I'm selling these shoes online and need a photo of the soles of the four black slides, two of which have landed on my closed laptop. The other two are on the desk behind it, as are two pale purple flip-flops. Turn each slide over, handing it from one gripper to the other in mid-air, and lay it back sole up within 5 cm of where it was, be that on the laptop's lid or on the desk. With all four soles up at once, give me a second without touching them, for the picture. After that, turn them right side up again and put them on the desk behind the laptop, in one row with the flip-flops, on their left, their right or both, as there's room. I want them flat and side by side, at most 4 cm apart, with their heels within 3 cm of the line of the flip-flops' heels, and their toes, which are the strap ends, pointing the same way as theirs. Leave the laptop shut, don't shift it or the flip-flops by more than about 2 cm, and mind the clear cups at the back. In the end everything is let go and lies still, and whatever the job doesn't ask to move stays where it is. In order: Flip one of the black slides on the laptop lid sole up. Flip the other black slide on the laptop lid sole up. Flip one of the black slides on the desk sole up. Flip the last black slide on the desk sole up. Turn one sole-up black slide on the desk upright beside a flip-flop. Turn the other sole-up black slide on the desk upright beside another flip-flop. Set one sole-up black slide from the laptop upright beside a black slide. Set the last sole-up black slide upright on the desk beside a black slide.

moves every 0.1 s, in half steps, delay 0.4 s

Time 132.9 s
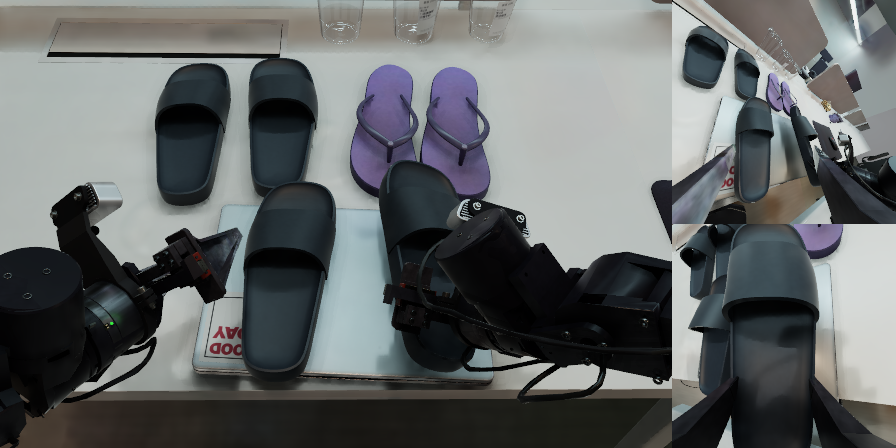C552 R526645339472578556592538494071 L475623340553529579566427482088

R490440520509500550490 L577466493486520461500
R490438520509498550490 L575466492486520461500
R490436520509498550490 L575464492486520461500
R491434518509498550490 L575464492486520461500
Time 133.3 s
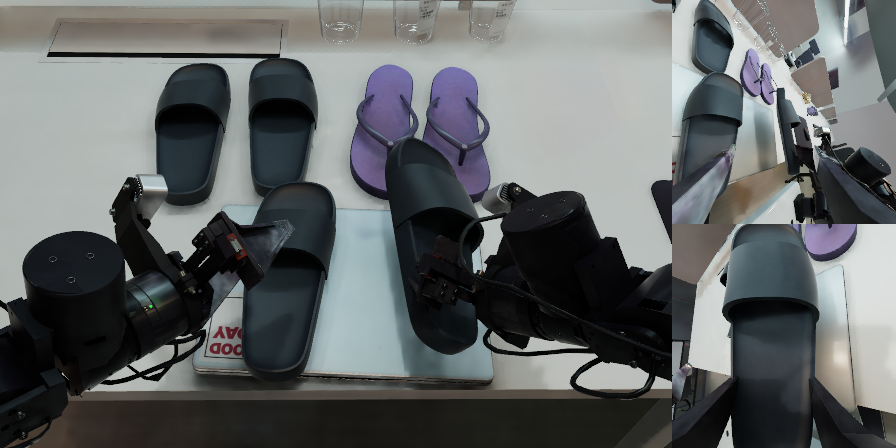C552 R526639341452568556579561493071 L488621339568524569547413484088

R491434518511498551490 L575464492486520461500
R491436516512498547490 L567466492487518465500
R492444514511498534490 L546468492491512473500
R494440513511498536490 L533472495494512477500
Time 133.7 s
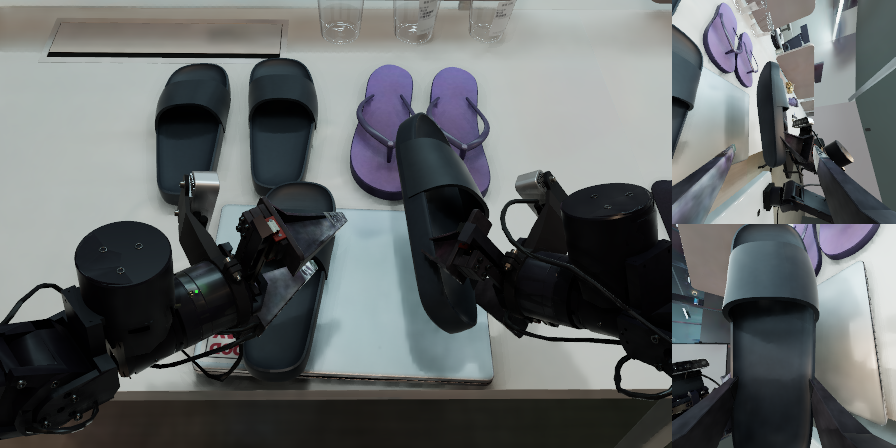C552 R526633343437552557559580492071 L502618338579516559526404491088

R496440513509498542490 L528476496494512477500
R497448512510498532490 L520480495497510482500
R495448509510498530490 L509482496499504489500
R497448510510498530490 L502484499502502494500
